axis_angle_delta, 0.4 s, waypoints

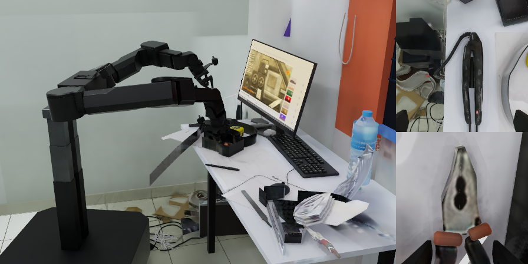R 557 95 23, 12 18 -98, 55 81 21, 47. L 484 380 202, 50 23 -84, 36 -93 -4, 84. Camera 660 -1700 725, -10 93 -34, 99 11 0

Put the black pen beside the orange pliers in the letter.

right position: -0.4 -2.2 7.3; rotation: -0.13 0.56 0.82 1.9; gripper: 4.8
left position: 0.0 0.0 0.0; rotation: -0.01 -0.99 0.17 0.1; gripper: 8.5
